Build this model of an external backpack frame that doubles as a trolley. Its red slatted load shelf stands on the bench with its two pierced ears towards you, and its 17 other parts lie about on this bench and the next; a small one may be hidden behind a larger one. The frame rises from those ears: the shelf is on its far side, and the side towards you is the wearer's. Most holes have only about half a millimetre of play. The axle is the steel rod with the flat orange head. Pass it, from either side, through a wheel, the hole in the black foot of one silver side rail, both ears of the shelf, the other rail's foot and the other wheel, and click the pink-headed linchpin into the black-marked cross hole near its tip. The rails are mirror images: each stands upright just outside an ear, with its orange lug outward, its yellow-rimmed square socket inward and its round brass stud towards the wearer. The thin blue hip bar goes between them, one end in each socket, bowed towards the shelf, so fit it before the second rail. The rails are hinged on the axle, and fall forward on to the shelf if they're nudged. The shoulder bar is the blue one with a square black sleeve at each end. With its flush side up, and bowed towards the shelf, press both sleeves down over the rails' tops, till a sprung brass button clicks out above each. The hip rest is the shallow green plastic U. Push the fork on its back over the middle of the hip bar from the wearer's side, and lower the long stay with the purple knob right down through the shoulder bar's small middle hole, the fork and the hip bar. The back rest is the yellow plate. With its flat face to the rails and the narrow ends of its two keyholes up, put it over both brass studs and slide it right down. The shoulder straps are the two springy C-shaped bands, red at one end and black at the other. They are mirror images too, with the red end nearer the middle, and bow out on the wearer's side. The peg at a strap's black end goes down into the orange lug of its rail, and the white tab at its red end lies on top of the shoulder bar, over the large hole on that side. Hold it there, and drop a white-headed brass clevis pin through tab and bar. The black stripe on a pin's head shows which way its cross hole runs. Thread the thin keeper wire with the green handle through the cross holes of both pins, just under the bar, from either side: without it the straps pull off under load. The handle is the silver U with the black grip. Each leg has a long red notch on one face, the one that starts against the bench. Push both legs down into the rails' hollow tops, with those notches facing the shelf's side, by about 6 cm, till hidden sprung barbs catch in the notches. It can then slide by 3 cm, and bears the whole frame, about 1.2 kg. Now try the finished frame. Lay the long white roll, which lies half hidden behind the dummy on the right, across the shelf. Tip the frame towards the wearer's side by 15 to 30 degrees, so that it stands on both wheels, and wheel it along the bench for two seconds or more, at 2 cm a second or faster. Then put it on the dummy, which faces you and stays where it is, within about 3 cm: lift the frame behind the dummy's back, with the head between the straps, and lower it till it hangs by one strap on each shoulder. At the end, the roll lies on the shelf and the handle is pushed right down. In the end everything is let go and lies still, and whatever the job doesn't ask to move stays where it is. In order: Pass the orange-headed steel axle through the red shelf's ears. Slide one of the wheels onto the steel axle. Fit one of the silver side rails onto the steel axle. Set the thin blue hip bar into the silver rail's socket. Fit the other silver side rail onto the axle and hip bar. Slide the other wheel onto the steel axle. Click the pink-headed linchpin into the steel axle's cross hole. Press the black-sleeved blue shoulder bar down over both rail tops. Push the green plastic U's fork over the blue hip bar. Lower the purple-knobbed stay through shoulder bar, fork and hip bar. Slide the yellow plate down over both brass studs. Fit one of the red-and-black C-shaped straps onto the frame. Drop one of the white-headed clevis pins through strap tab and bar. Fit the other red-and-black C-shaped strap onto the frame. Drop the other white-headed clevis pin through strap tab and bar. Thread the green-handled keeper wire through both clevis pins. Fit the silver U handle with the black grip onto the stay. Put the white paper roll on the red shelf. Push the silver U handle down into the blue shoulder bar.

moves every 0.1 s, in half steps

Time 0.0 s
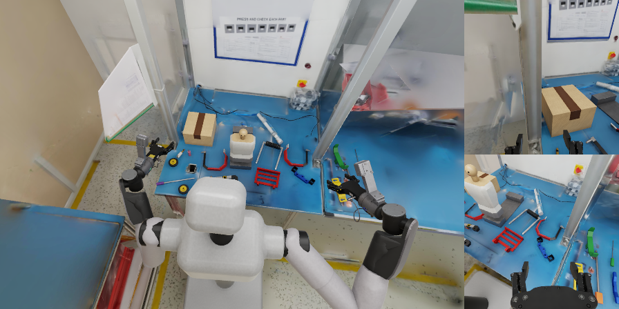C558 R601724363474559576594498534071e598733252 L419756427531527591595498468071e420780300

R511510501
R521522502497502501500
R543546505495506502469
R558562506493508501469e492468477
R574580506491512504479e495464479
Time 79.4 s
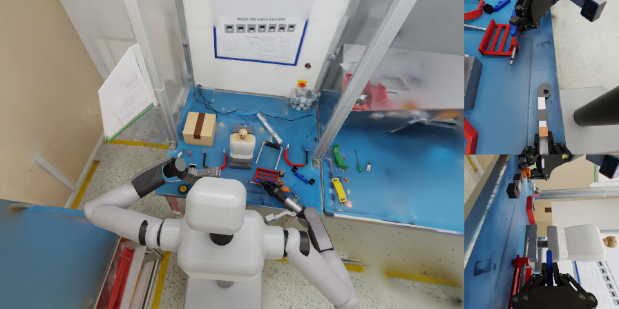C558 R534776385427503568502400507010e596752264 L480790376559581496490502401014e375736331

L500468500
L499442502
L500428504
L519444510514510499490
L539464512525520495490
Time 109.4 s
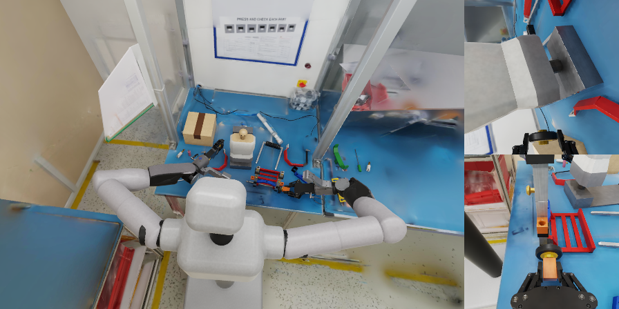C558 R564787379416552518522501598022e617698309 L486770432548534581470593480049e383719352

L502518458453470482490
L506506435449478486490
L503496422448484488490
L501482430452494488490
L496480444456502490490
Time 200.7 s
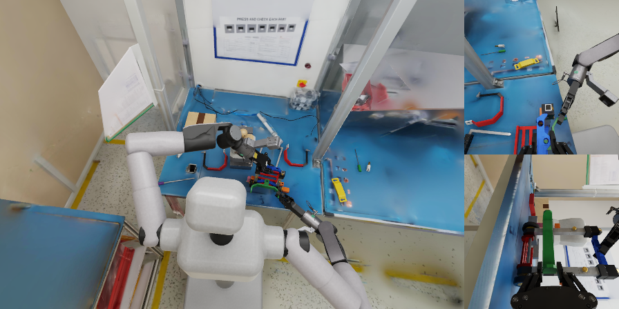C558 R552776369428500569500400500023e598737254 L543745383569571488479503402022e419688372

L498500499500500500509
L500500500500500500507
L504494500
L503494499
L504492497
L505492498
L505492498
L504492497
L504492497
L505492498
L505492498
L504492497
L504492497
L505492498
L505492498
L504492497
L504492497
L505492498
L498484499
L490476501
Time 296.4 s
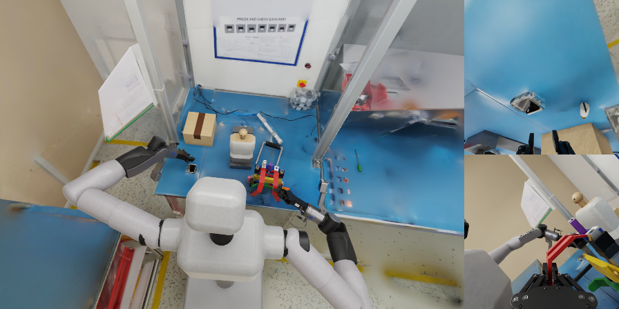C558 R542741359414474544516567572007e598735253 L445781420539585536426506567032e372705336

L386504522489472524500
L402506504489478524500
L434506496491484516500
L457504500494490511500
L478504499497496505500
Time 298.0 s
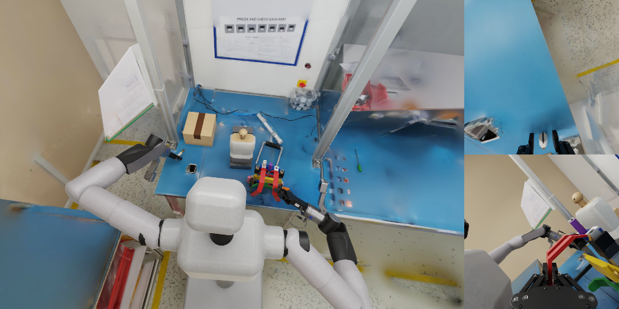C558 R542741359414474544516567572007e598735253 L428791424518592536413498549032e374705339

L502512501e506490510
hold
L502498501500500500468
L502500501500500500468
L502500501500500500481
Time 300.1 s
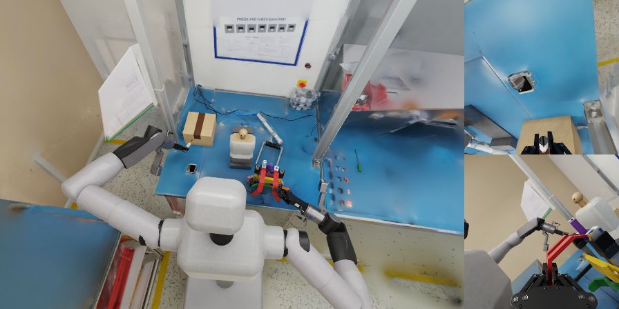C558 R542741359414474544516567572007e598735253 L442771425535586537414515548014e374700338

L599440519505494466490
L602446530501490464490
L605454534499488463490
L605450532498486462490
L606446523494484460490
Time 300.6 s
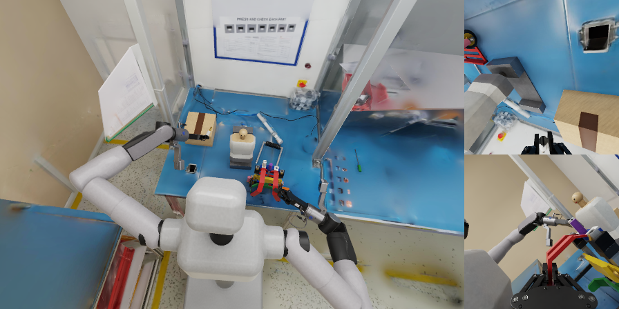C558 R542741359414474544516567572007e598735253 L469756432558570542419543539014e378698345

L603440519490482460490
L603436515488482459490
L600430513487482461490
L596428507482482461490
L596422504479482459490
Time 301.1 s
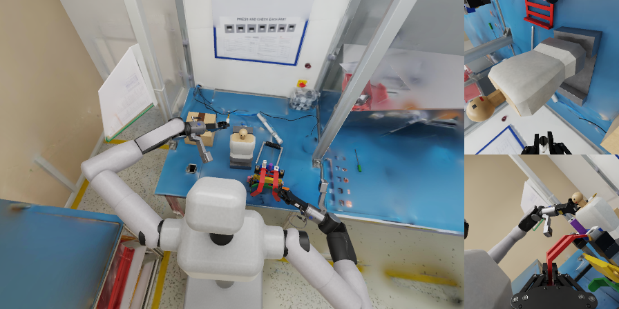C558 R542741359414474544516567572007e598735253 L496736437573548548439578515014e386697354

L594420503476482460490
L590418497472484464490
L589416491466482466490
L577424485468484471490
L568434475469488474490
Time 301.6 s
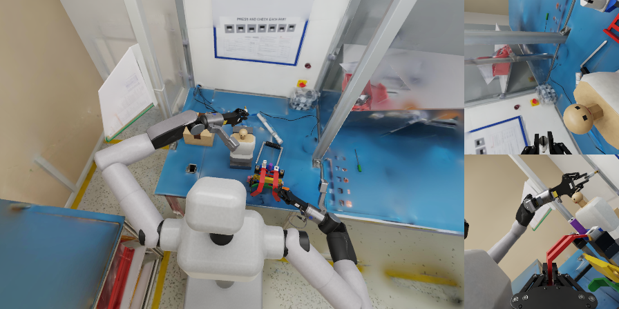C558 R542741359414474544516567572007e598735253 L517717435578539548466592481014e395696362

L562460465465492477490
L563482455460496478490
L563504443451498481490
L565512435449498481490
L562518427445498484490
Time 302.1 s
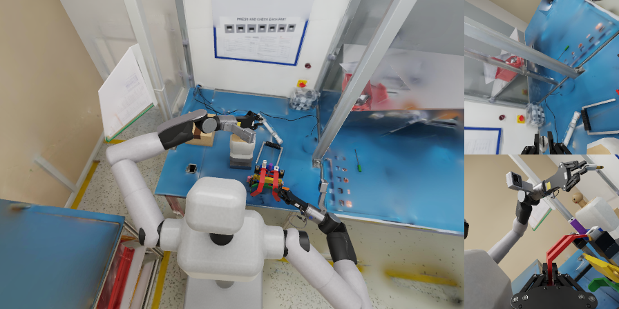C558 R542741359414474544516567572007e598735253 L532714423583542536485580442014e402697367

L558520422443500487490
L549516417443500492490
L543514412444500495490
L539510407445504497490
L533508406444506499490
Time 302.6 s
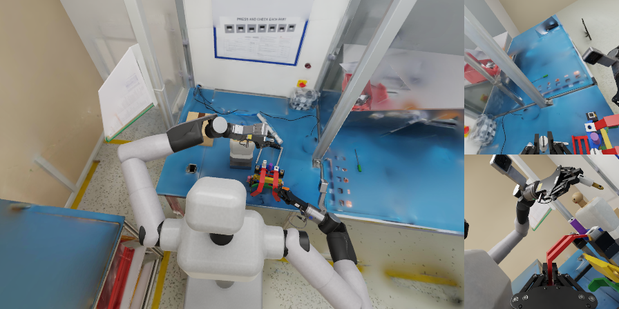C558 R542741359414474544516567572007e598735253 L543719401586550512489540409014e409702371

L528504411445508500490
L525502416447508501490
L518500433458506502490
L514500449468506501490
L509512475485502499490
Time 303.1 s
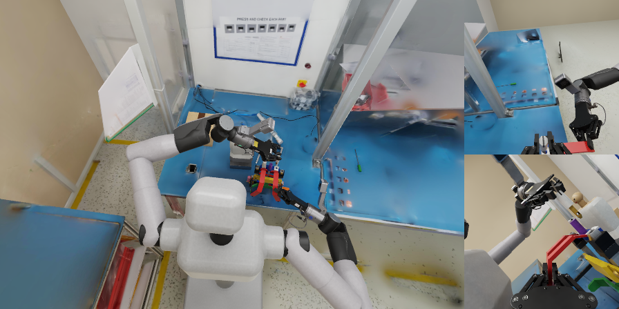C558 R542741359414474544516567572007e598735253 L548719383585551488483504401014e415705374

L503526495
L501526498
L500522500
L500512500
L500506500
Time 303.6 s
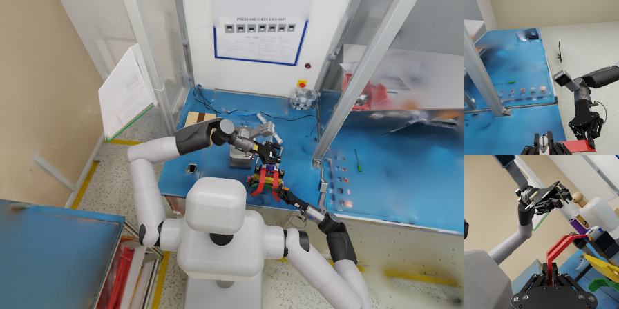C558 R542741359414474544516567572007e598735253 L548724383585551487483503401014e414708374

hold
hold
L504504502499498502490
L506508506499496502490
L505506503
hold
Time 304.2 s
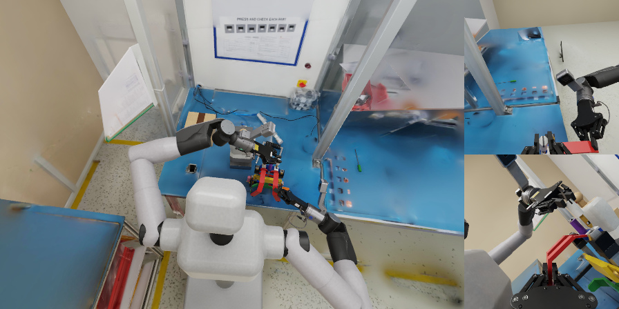C558 R542741359414474544516567572007e598735253 L549725384585552489485503401014e415708374

hold
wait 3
L501506498
L501514498
L500518500
L500520500
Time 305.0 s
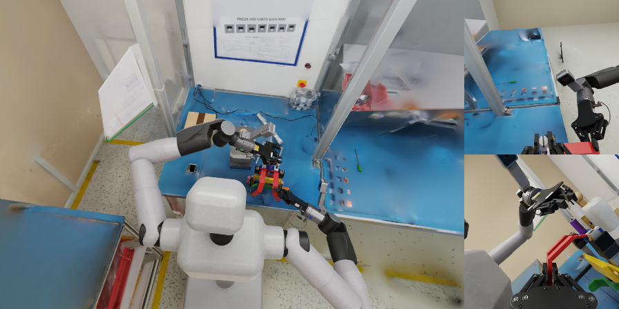C558 R542741359414474544517567572007e598735253 L549726384586550488485503401014e415709374

L498518499
L496516500
L496516500
L496518500
L497518501
L497516501
L496516500
L496518500
L497516501
L497516501
L496516500
L496516500
L497516501
L497516501
L496516500
L498512499
L498506499
L498500499
L500496500
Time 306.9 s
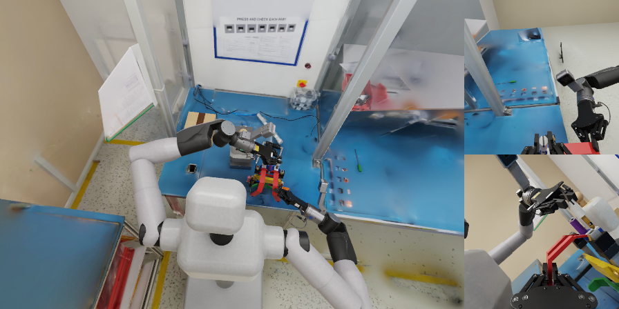C558 R542741359414474544516567572007e598735253 L549726384585551488485503401014e415709374

L500504500
L500514500
L500512500
L498512499
L498512499
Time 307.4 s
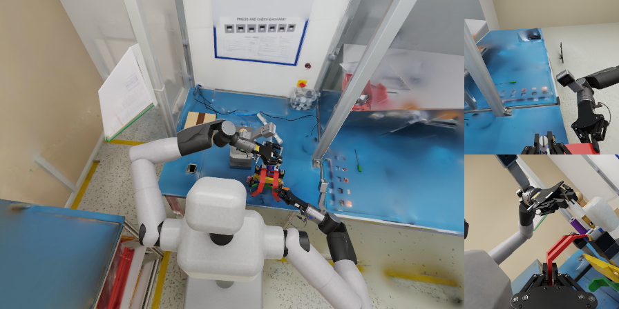C558 R542741359414474544517567572007e598735253 L550726384586551488485503401014e415709374

L498512499
L498512499
L497512501
L497512501
L497512501
L498512499
L498512499
L497512501
L497512501
L497512501
L497512501
L497512501
L495504497
L493496496
L492504498
L496512500
L498510499
L500506500
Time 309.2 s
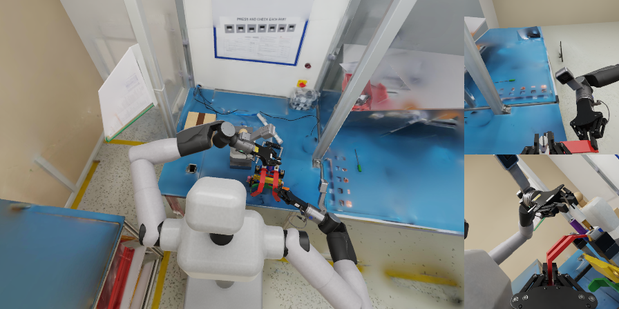C558 R542741359414474544516567572007e598735253 L549727383585551488485502401014e415710374

hold
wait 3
L499508502
L499516502
L499520502
L499524502
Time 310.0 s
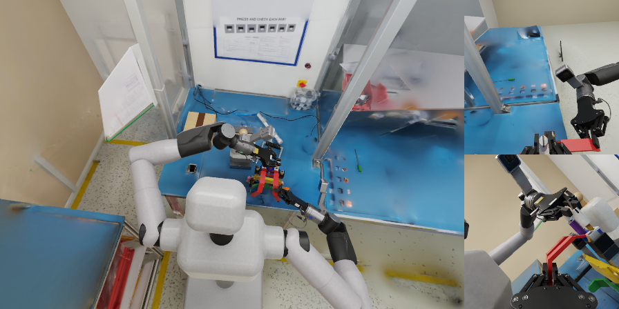C558 R542741359414474544516567572007e598735253 L549730383585551488485503401014e415711374

L499520502
L497520501
L497510501
L499504502
hold
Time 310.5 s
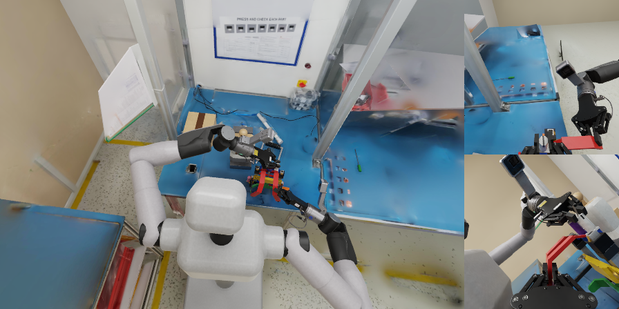C558 R542741359414474544516567572007e598735253 L549733383585551488485502401014e414712374

hold
hold
hold
L500500500500500500514
L500500500500500500507
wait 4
L490494501
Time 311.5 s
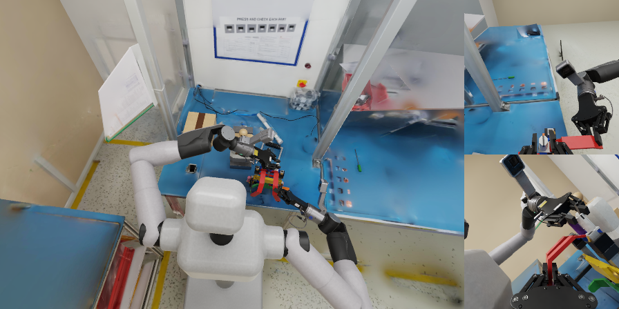C558 R542741359414474544516567572007e598735253 L549733383585552488485502401021e414712374

L480488503
R500502500500500500514 L469480503
R500502500500500500510 L464474503
R510502494500500500507 L466476504
R521504491 L471480503
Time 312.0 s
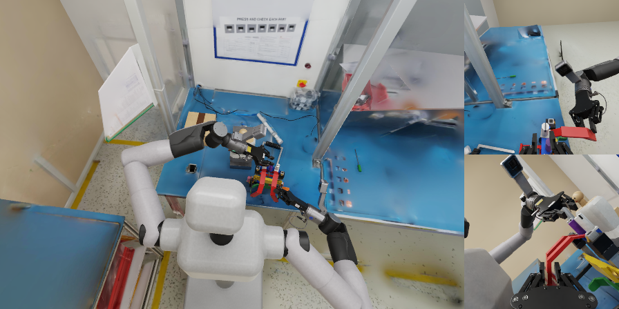C558 R542741359414474544516567572016e598735253 L542729384585552488485502401021e408710372

R533508486 L484488500
R539512482 L496494500
R538512484
R532510488
R517504493
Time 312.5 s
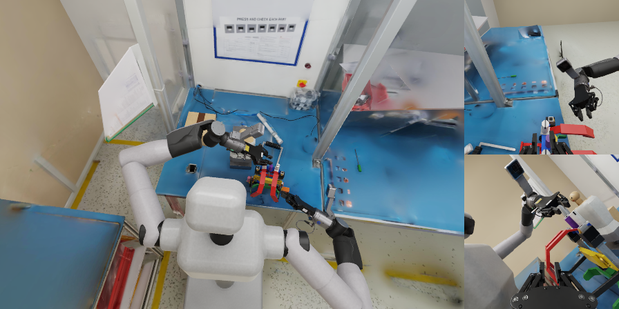C558 R550744355414474544516567572016e597733251 L540728385585551489485503401021e407710371

R508500498
R503498499
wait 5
R509512509498504495500e501502503
R532546538494510481500e509512514
R567590575490520463500e517524532
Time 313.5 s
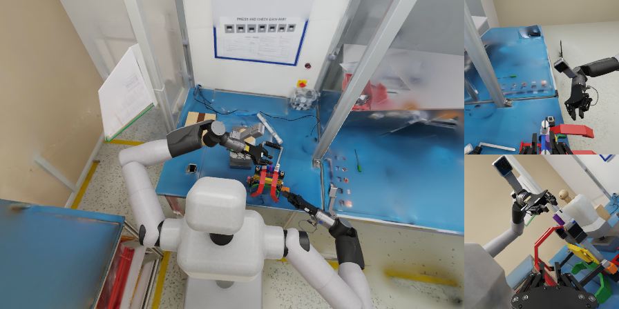C558 R555751360414484549527568569016e598735253 L540728385585552488485502401021e407710371

R609618609489532449500e526530548
R657630630488542439500e530532562
R703620637489548433500e533530570
R742596633489554433500e533524574
R765562616490556435500e533514574
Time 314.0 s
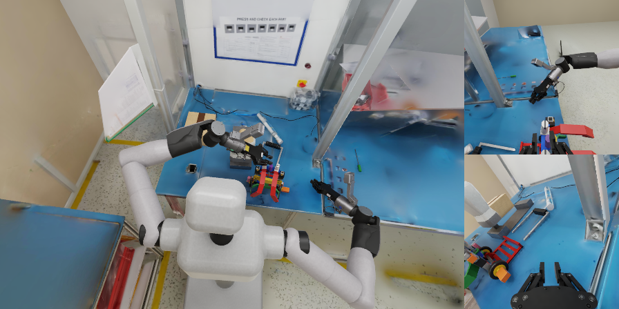C558 R604783391448535578583542537016e605741268 L540728385585552488485502401021e407710371

R766530589491556441500e528506570
R741502560494550451500e523500558
R687486533497538464500e516498545
R614484516498524478500e510496528
R545488509500510491500e505498512
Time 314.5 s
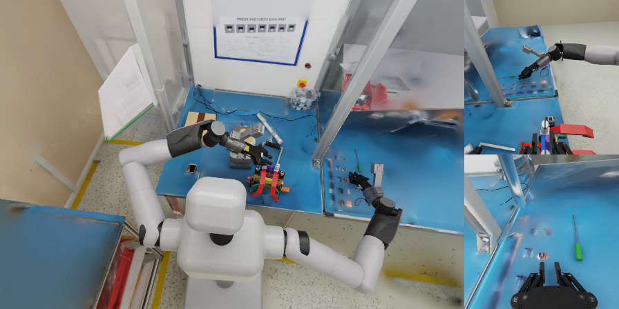C558 R651784401491550586599512504016e610741279 L540728385585552488485502401021e407710371

R509498505
hold
hold
hold
R514498503497502496515
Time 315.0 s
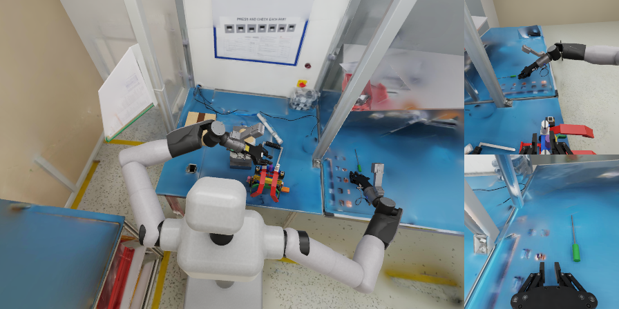C558 R652784401492550586599511503018e610741280 L540728385585552488485502401021e407710371

R527498505497506494515
R546498511493510487510
R559500514491512484500
R550494513494510485500
R535496510496508491500
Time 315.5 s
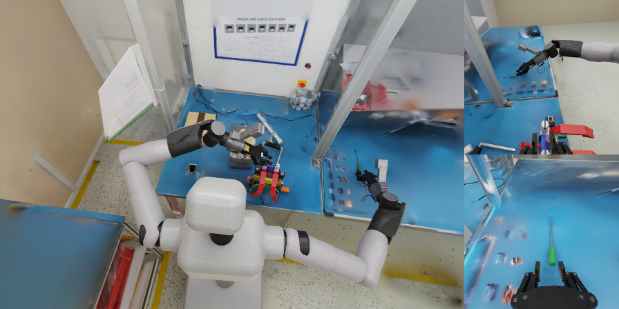C558 R663784404505555583600500494031e612738283 L540728385585552488485502401021e407710371

R518500505497504496500
R505498503
hold
hold
R500506509
R501512519
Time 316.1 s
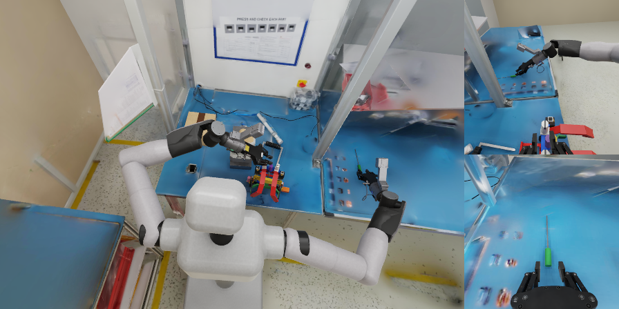C558 R664785405507556583600499493031e613737286 L540728385585552488485502401021e407710371

R502516526
R503514531
R503512529
R502508526
R502508522
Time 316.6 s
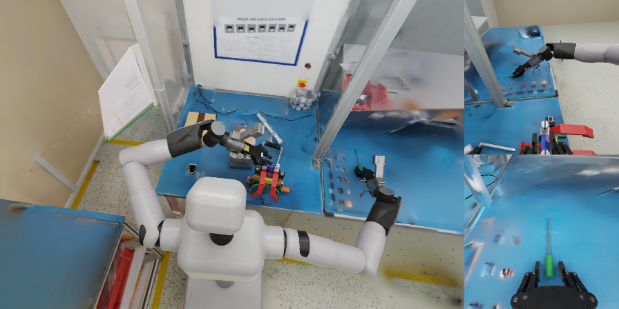C558 R665789411507556582600499493031e614738292 L540728385585552488485502401021e407710371

R502506517
R501502510
R500500504
R497500501500500500470
R497502501500500500470
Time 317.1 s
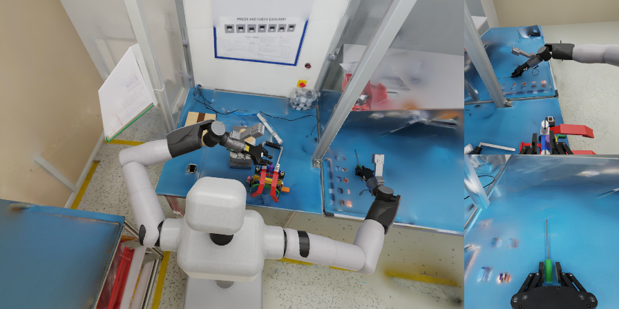C558 R665790413507556583600499493016e613738294 L540728385585552488485502401021e407710371

R497500501500500500482
R498500499500500500489
R497500501500500500489
R499500502500500500489
hold
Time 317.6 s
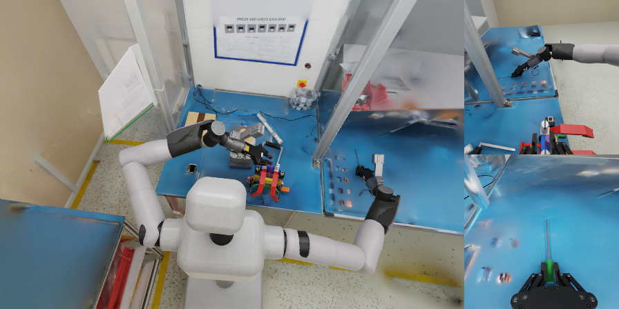C558 R665790413507556583600498492012e614738294 L540728385585552488485502401021e407710371

hold
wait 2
R498484499
R498468499
R500444500
R500432500
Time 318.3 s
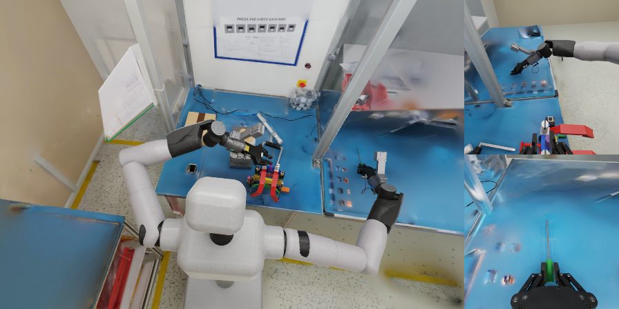C558 R665783412507556582600499492012e614736292 L540728385585552488485502401021e407710371

R487446495506488494490
R470466488510476490490
R455478474512464486490
R446472466514458483490
R445470454515460481490
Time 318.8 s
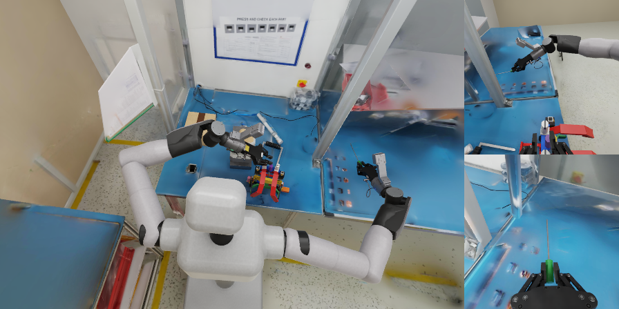C558 R655772408489547588597486519012e614734286 L540728385585552488485502401021e407710371

R443468451517460482490
R451472451516466484490
R460474456513472484490
R471482469508480489490
R480486478506488494490
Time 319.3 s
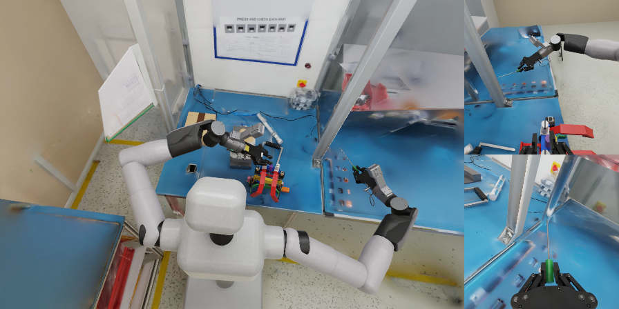C558 R645766398472540588586471541012e611737279 L540728385585552488485502401021e407710371

R490492490502494496490
R496498495
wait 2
R497498501
R497496501
hold
R483492498504494497490e498498495
R447476489510478490490e498490483
